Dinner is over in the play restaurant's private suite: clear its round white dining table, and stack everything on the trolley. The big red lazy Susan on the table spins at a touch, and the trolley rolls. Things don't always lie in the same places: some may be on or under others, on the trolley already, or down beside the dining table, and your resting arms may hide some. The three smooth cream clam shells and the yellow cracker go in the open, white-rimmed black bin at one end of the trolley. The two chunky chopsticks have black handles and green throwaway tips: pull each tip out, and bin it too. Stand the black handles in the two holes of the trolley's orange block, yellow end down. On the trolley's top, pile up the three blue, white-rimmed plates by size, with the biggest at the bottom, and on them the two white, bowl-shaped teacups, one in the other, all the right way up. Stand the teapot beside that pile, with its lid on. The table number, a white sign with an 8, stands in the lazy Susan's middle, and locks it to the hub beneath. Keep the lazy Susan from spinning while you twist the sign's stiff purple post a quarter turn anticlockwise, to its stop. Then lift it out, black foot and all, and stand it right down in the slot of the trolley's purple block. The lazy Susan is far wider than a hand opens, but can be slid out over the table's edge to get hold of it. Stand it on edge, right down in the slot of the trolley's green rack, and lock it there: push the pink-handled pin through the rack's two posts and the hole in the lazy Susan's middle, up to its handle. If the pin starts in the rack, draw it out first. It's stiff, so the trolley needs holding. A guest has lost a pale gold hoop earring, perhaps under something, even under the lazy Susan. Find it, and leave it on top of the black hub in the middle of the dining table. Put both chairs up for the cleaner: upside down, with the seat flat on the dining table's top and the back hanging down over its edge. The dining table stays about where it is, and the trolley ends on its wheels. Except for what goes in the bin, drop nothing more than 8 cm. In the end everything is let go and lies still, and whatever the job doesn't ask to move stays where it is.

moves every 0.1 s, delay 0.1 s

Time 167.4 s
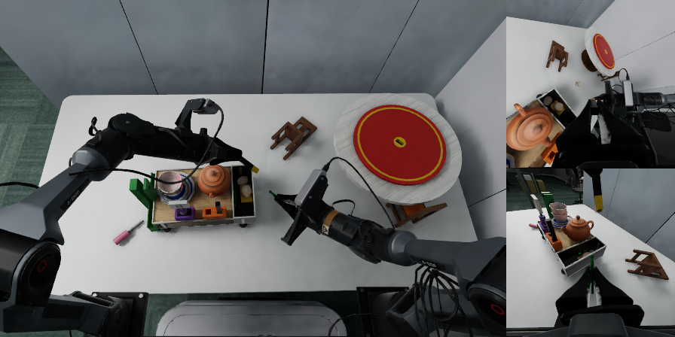C566 R515680309434551554556486582005 L494653325583555510552429452010

R485487537477522499495 L464499446511514512491
R480495530471524500495 L465508444514519516491
R476504522467524501495 L469515447516522519491
R469512507464521501495 L474521458517524520491
R464515497463519502495 L477523467517525519491
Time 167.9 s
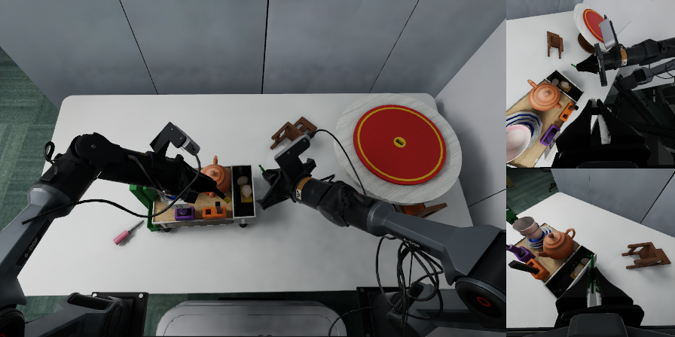C566 R507677324450570551576507564005 L481651306574567504549451429010

R463521487466515503496 L479523474517525519491
R465525482469512504496 L480523477517526519491
R475526485479508503496 L484524487517526519491
R484525489487504503496 L488526497517526518491
R491514494494501502496 L500529511515523516491
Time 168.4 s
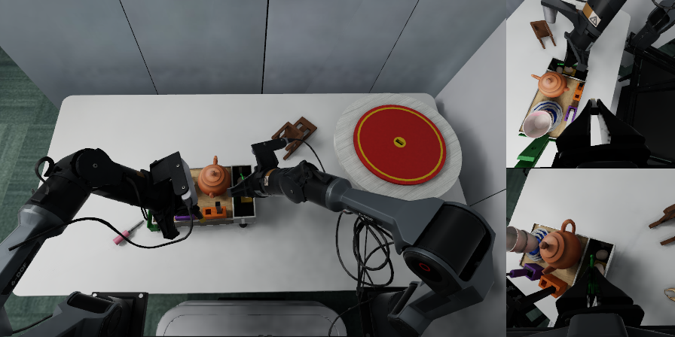C566 R495686322457585529586530541005 L473658297555584500529482406010

R493504497 L510531523513520513491
R495499499 L515527526511515510491
R496497500 L515522524509511507491
R496497500 L511514515506507504491
R496497500 L506508509503504502491
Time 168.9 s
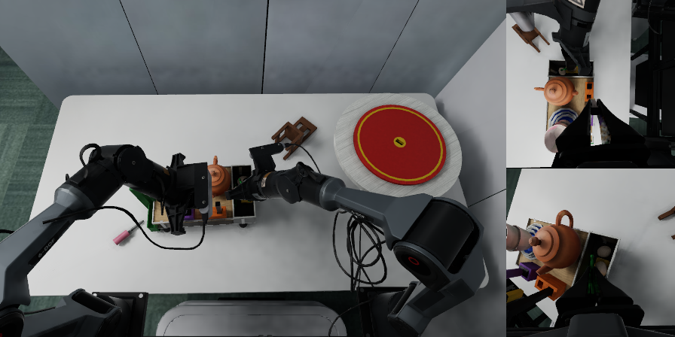C566 R494689321456586526586532540005 L476668304541591502507498400010

R497497500 L504505504
R497498500 L503504503
R497498500501500501514 L503504502
R498498500501500500511 L502504502
R499499500500500500507 L502504502
